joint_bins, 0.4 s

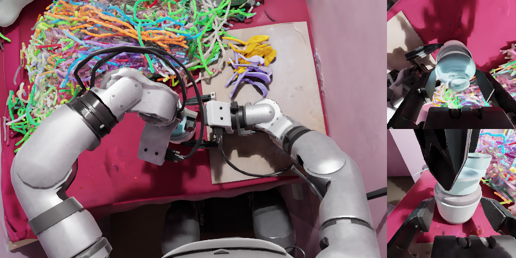R joints -55 -19 91 55 69 -43 48, 265 57 47, 3 98 -19, 100 -4 0, 79. L joints -103 44 -99 14 22 -60 -52, 266 75 96, 1 2 -100, 42 91 2, 68. Camera 156 -17 718, 14 8 -99, -10 -99 -10

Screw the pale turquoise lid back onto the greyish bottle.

128 128 128 129 128 128 129 121 131 121 142 137 164 99 154 205
